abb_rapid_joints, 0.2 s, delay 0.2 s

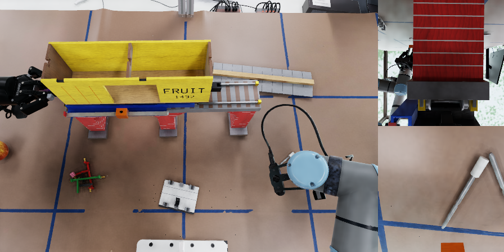R joints 20 -83 119 -111 90 -25, 299 -406 54, 7 -50 -86, 99 13 1, 27. L joints -53 -97 -90 -50 -239 -41, 503 316 233, 2 -100 0, 100 2 0, 21. Camera 188 -17 806, 35 -1 -94, -1 -100 1
T_ROB_R: MoveAbsJ [19.9,-83.3,119.3,-110.5,90.4,-25.1], vmax, fine, tool0;
T_ROB_R: g_MoveTo 26.8;
T_ROB_L: MoveAbsJ [-52.6,-97.3,-90.3,-50.2,-238.9,-41.4], vmax, fine, tool0;
T_ROB_L: g_MoveTo 21.4;

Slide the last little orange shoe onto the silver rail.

T_ROB_R: MoveAbsJ [17.7,-69.9,123.4,-121.0,80.1,-45.1], vmax, fine, tool0;
T_ROB_R: g_MoveTo 0.0;
T_ROB_L: g_MoveTo 0.0;
